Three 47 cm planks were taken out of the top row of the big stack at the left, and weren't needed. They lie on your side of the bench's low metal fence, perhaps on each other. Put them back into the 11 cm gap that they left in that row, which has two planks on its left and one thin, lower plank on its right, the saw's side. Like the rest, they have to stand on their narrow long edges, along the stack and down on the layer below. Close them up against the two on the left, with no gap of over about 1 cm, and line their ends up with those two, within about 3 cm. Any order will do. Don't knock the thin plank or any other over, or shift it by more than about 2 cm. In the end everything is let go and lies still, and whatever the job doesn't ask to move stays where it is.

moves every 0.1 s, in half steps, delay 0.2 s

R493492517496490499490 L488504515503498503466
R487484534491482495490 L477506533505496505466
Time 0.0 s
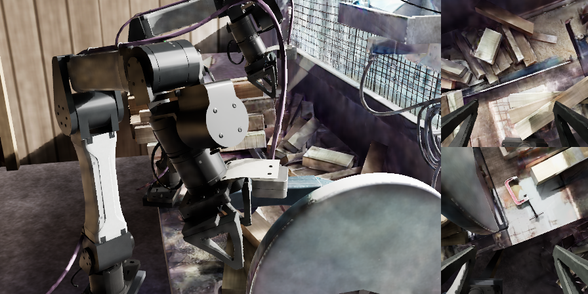C523 R508590383544589494484501401090 L536588549547588493484500401090

R475468568484464491495 L454512562509490513482
R468452597476452487500 L434514584512488516500
R466442634473434484500 L414516603518488519500
R468446657473424484500 L405516613519488522500
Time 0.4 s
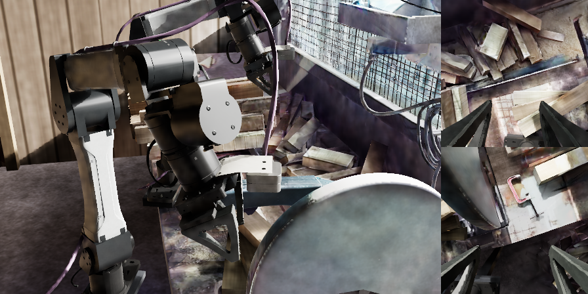C523 R505589387545589493492497400080 L533589556544590497490502401056

R475466667476420489500 L411516606517490521500
R481480669479422492500 L422516595515490521500
R493500662482424497500 L438514568512494516500
R501512649481430501500 L450512553509496513500
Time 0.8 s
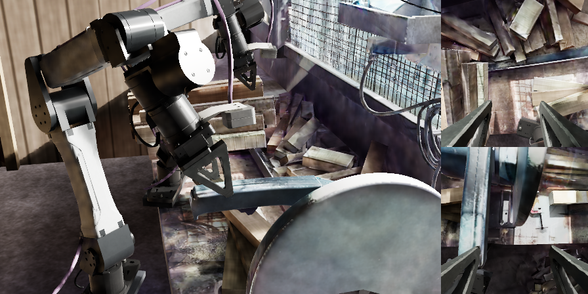C523 R501581407553585496522482404080 L522591574537592509503509400056

R513532636479432507500 L468508527504500509500
R525544623477434508500 L481504509
R536558613475436508500 L491504495
R543568609475434510500 L493502494
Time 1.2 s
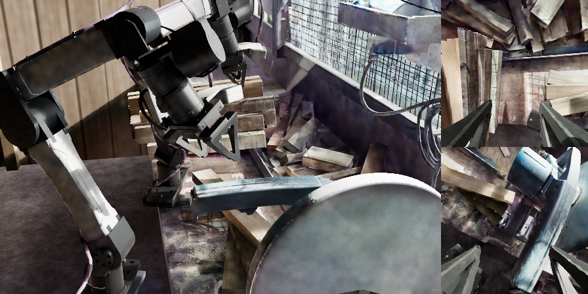C523 R500582436550585514564475427080 L515592585531594516509514401056

R550580607476432512500 L494502492
R552584605476430512500 L495502495
R550588605476426512500 L497502497
R545590608476424512500
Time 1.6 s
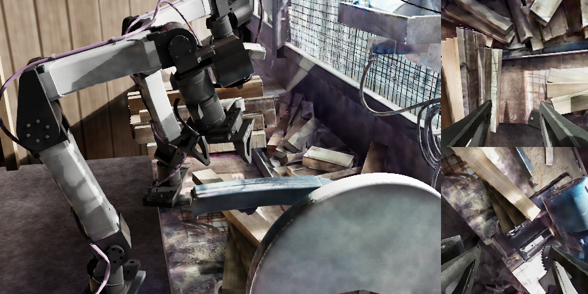C523 R505597458530593521592478466080 L514592585530594516507514401056

R542588605477424515500
R541582600479426515500
R540564590482434512500
R536550580487440509500
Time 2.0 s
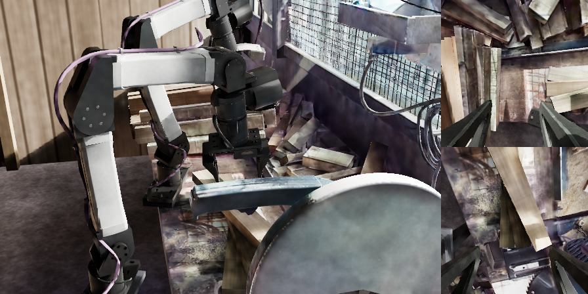C523 R510614474508598516599491507080 L513593585529594515507514401056

R526536563490454508500
R519528551492466506500
R509512529495478503500
R499502512497486503500
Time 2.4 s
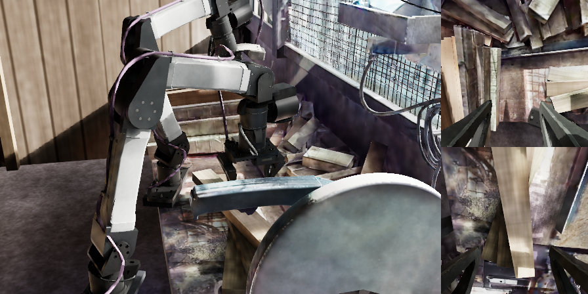C523 R517625487498600509594499534080 L513593585529594515507514401056

R495492503498492501500
R496492501
R496492501
R496494501
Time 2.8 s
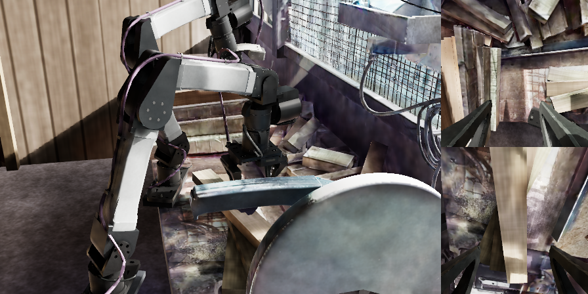C523 R518626490497600508592500539080 L513593585529594515507514401056

R496496501
R494500500
R496502499
hold
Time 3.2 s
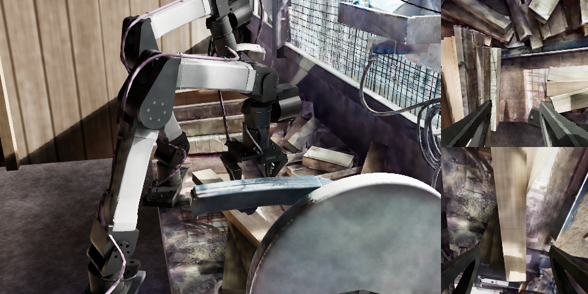C523 R518625490497600508591500541080 L513593585529594515507514401056

hold
hold
hold
R502510507512498503500
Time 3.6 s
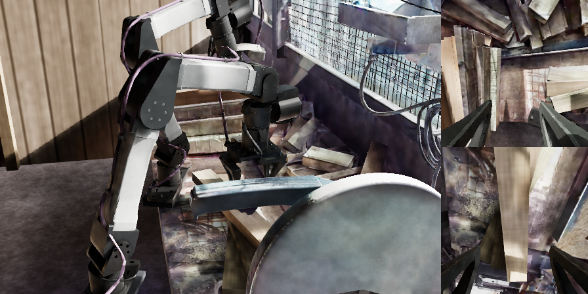C523 R517626490495600507591501541080 L513593585529594515507514401056

R505520514521496506500
R504540522537494510500
R502556521548492515500
R505570518546494514500
R510572517541496509500
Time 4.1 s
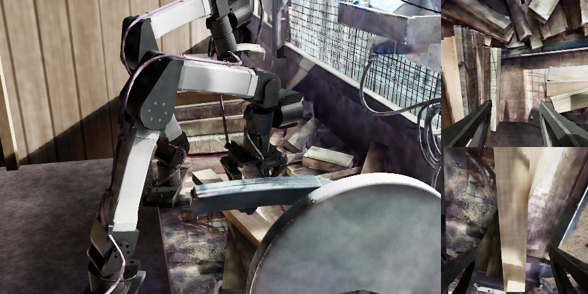C523 R517629491492599515590501543080 L513593585529594515507514401056

R510572517526498503500
R508574510514500502500
R501566504508502500500
R494558500505502503500
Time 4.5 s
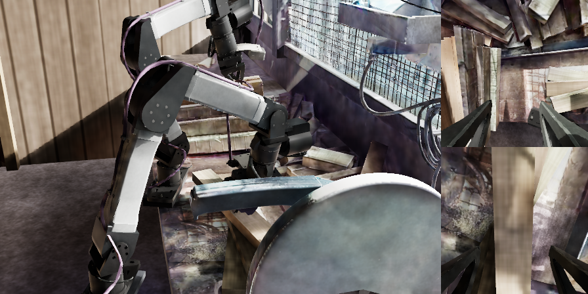C523 R517641491485595528589501545080 L514593584529594515507514401056

R494538500505502503500
R498522501506502502500
R498510501506502502500
R496508501506502502500
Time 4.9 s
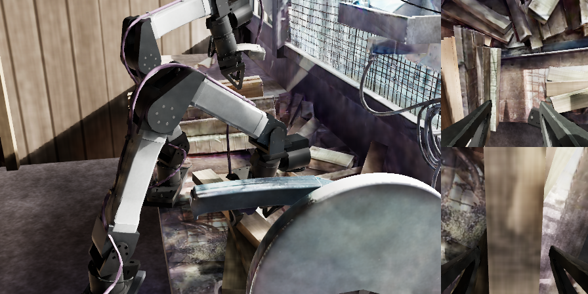C523 R517648491484595527589502545080 L514593584529594515507514401056

R494506500505502503500
R494506500505502503500
R494504498505502503500
hold
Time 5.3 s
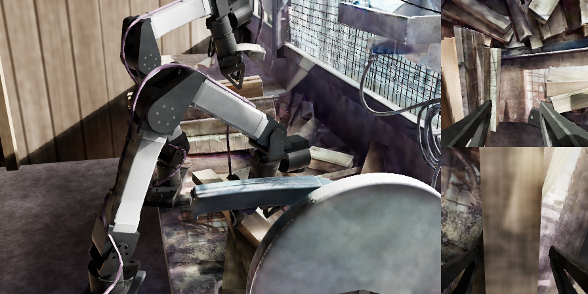C523 R517649491485595529589501545080 L514593585529594515507514401056

hold
hold
hold
hold
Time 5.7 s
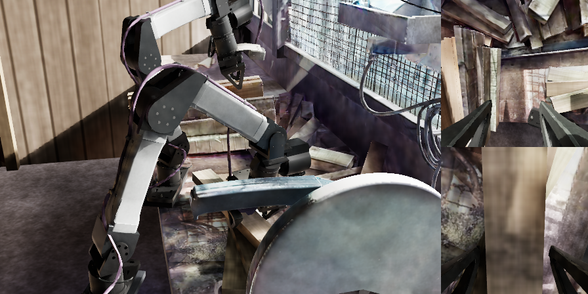C523 R516650491484594530590501544080 L514593585529594515507514401056

hold
R501498498498500499460 L502502494500504500500
R501498498498500499460 L503504490499508502500
R501498498500500500460 L505508483501516504500
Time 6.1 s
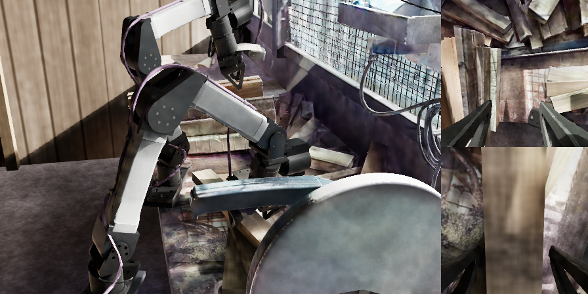C523 R516650491484594531590501544080 L514593585529594515507514401056

R501498498500500500460 L505512474502524509500
R500498500500500500460 L507518465501534511500
R500498500500500500460 L504522462502538515500
R490482499500512500490 L504528455503546519500
